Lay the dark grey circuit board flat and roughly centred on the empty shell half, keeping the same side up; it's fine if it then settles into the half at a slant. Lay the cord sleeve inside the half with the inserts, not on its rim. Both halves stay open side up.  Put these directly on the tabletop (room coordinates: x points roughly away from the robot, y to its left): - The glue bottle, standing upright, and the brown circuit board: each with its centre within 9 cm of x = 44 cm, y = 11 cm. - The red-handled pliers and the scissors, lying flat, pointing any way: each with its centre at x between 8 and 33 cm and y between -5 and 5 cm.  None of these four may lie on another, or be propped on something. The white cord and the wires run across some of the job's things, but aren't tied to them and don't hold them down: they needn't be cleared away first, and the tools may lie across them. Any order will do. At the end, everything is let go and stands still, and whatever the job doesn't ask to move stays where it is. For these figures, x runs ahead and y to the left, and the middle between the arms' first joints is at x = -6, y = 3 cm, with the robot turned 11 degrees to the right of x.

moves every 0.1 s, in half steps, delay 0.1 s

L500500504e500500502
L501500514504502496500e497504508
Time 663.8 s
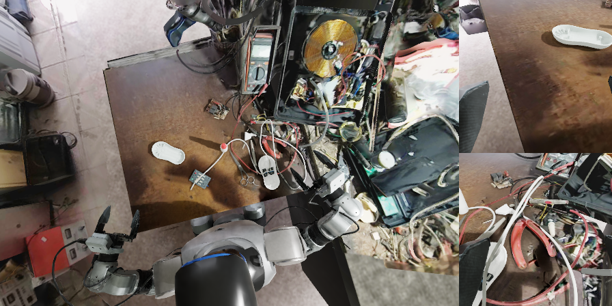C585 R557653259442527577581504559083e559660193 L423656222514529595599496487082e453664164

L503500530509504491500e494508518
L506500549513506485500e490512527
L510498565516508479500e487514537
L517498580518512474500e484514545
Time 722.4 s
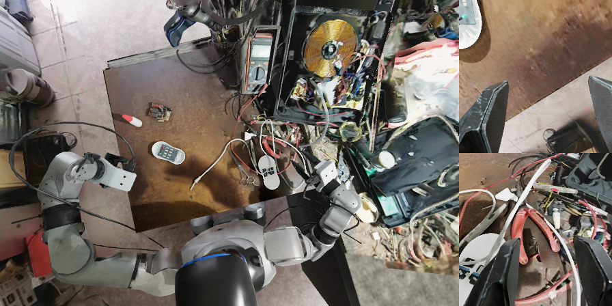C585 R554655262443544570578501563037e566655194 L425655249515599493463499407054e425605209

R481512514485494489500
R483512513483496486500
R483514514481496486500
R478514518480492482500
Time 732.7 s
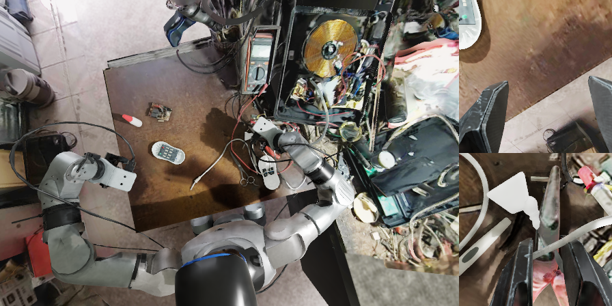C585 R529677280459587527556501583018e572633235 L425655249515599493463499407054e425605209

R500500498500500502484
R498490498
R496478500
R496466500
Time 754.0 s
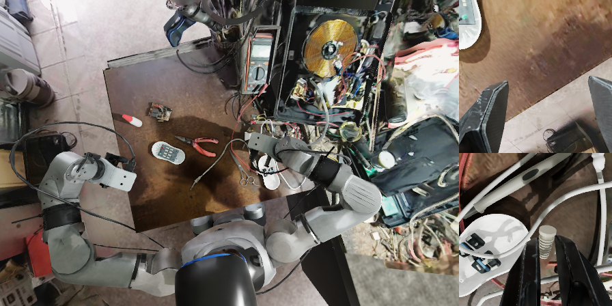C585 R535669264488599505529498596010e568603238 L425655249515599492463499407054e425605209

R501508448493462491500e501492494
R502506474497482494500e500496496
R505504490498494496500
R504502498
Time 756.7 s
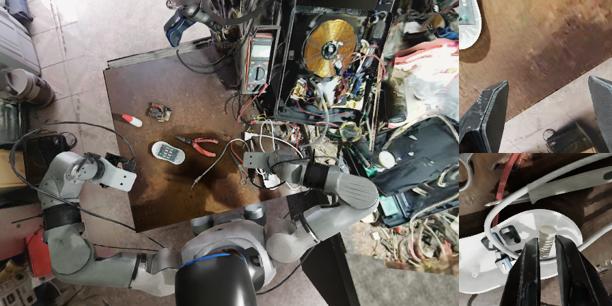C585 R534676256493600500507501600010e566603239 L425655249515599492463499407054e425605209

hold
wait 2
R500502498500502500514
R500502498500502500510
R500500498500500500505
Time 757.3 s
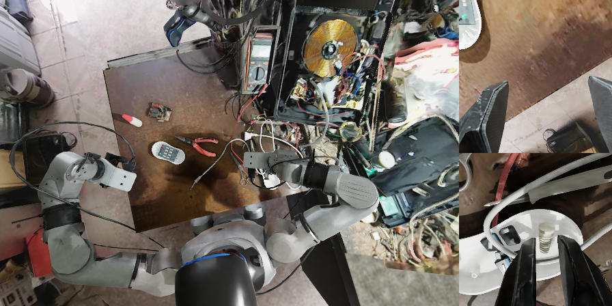C585 R534676256493600500507501600014e566603239 L425655249515599492463499407054e425605209

hold
hold
hold
R500488498
R502476498
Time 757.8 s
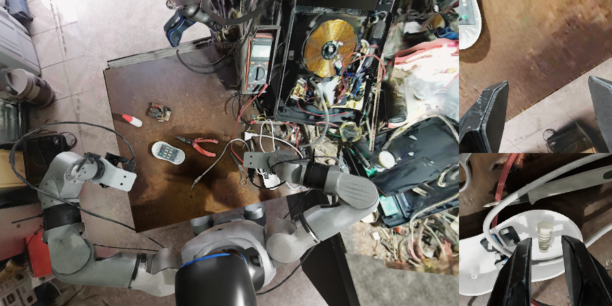C585 R534676256492600500507500600020e567603239 L425655249515599492463499407054e425605209

R504468500
R504466500
R500466500
R496466502500496500500
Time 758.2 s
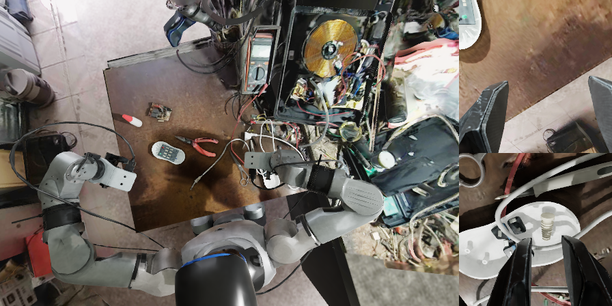C585 R534672255492600499508501600020e568602237 L425655249515599492463499407054e425605209

R494466501500494500500
R496474502
R496484504504480498500
R492490501504466498500
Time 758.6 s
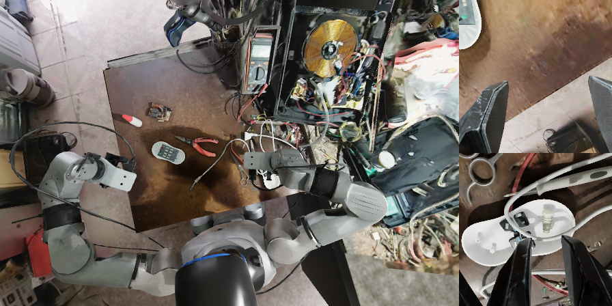C585 R534666255492600498505502600020e568600236 L425655249515599492463499407054e425605209

R488492505506454501500
R488494503504452500500
R488496505504452498500
R486496503504452498500
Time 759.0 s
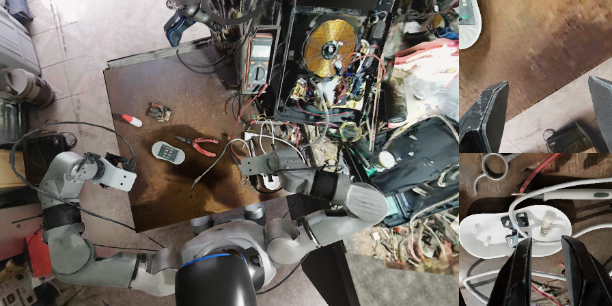C585 R532665255492600497479501598020e568600235 L425655249515599492463499407054e425605209

R484498503504452498500
R482500500504450498500
R482500500504450498500
R484502501504450498500
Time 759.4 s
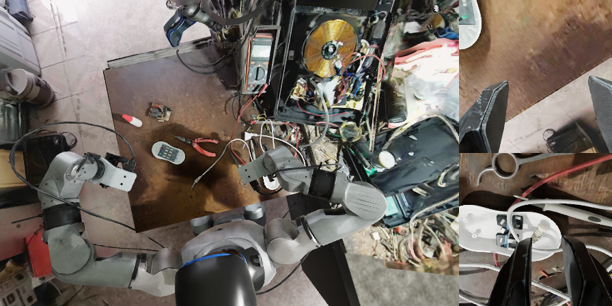C585 R529664255493600497453499588020e567600236 L425655249515599492463499407054e425605209

R482502500504450498500
R482502502502450498500
R482500502502452498500
R484500503502452498500
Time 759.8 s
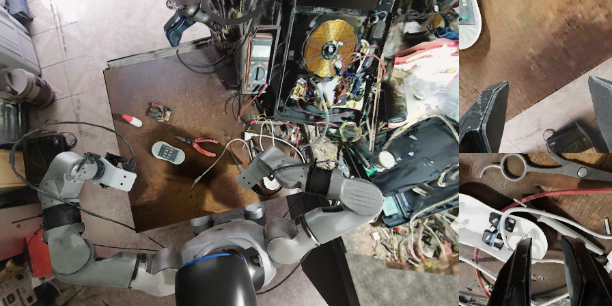C585 R526665255495600497431499573020e566600238 L425655249515599492463499407054e425605209

R484500501504452498500
R484500501504452498500
R484500501504452498500
R482500500502452498500
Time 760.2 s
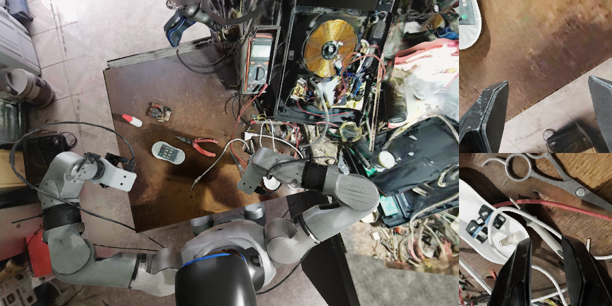C585 R522665254496600497412498547020e564600240 L425655249515599492463499407054e425605209

R482500500502452500500
R482500502504452500500
R482498502504452500500
R482498502504454500500
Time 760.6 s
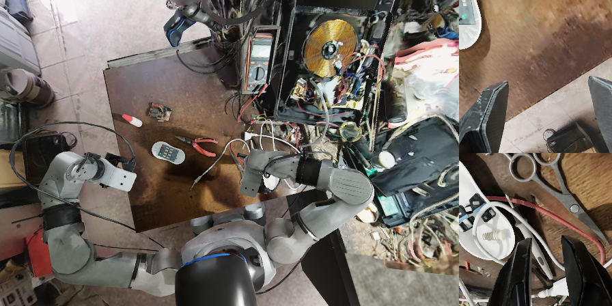C585 R519665254498600496402499520020e561600243 L425655249515599492463499407054e425605209

R486498503502468500500
R488498503502472500500
R486498503502470500500
R486498503504468500500
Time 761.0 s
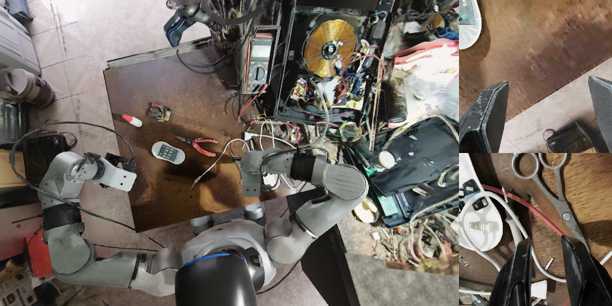C585 R517665254500600497400500499020e558600245 L425655249515599492463499407054e425605209

R486498503504470500500
R486498503504472502500
R486498501502472502500
R490498501502478502500
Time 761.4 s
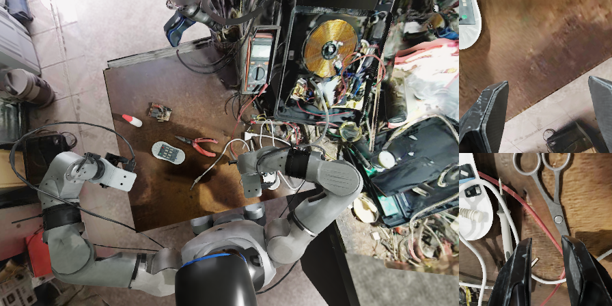C585 R515666254501600498401500483020e556600247 L425655249515599492463499407054e425605209

R488496501502478500500
R488498503502476500500
R486498503502472500500
R490496505502478502500
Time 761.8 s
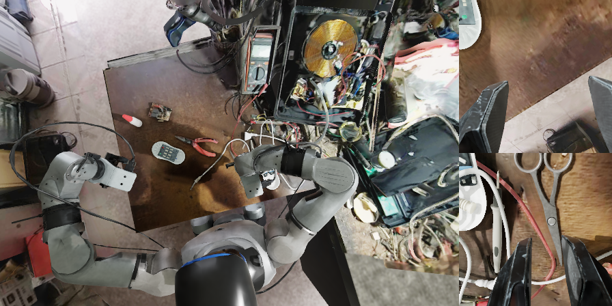C585 R514666253501600498406501467020e554600248 L425655249515599492463499407054e425605209

R488496503502478502500
R488498503502476500500
R488498501502476500500
R492498501502486502500
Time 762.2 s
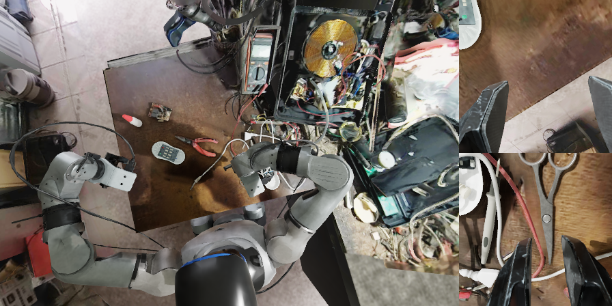C585 R512666254502600499411501455020e552600250 L425655249515599492463499407054e425605209

R494496501
R496496502
R496496502
R496496502
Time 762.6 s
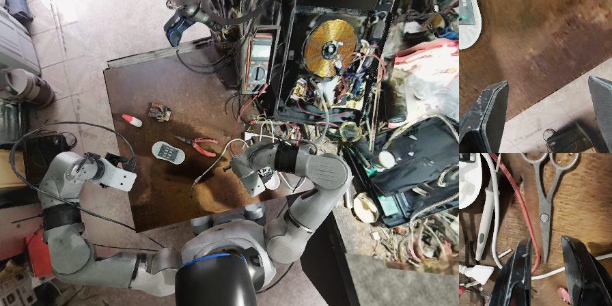C585 R512666253502600500413501450020e551600250 L425655249515599492463499407054e425605209

R496496504
R496496504
R496496504
R496496502
R496498502
R496498502
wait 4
R500510500502500500511
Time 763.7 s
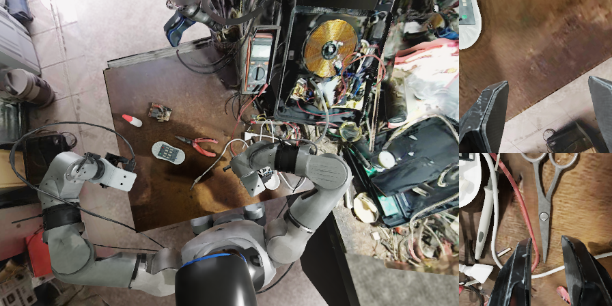C585 R511666254501600500414501450020e551600250 L425655249515599492463499407054e425605209

R500520500500500500511
R502526498500500500506
R502524498
R502522498
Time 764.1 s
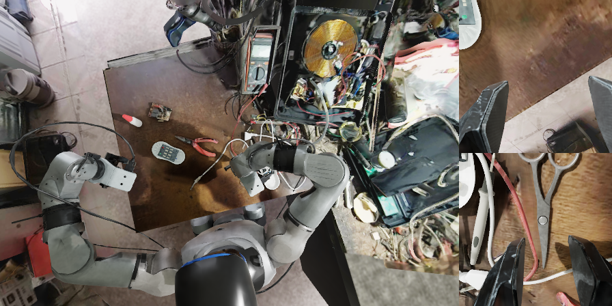C585 R511669254500600500413500450030e551601251 L425655249515599492463499407054e425605209

R504518498
R504518498
R504518498
R502518498
